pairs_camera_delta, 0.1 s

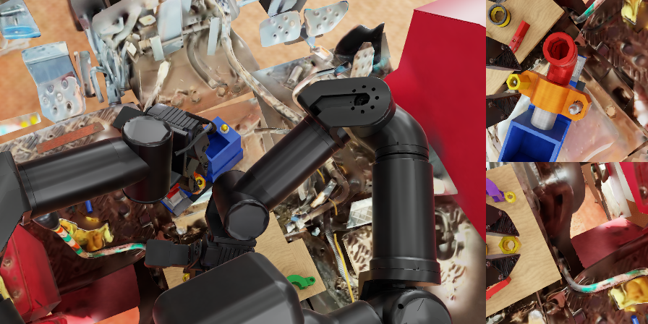R -116 253 1023, -33 39 86, 3 -91 42, 22. L -99 36 1011, 8 40 91, 41 -85 34, 29. Camera 1167, 0 -44 -90

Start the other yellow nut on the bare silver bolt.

R: position x=+10 y=-22 z=+0 rotation rx=+2.2 ry=-5.2 rz=-7.0 grip=-22 | L: position x=-3 y=-3 z=-15 rotation rx=+0.9 ry=-1.2 rz=-6.6 grip=+1
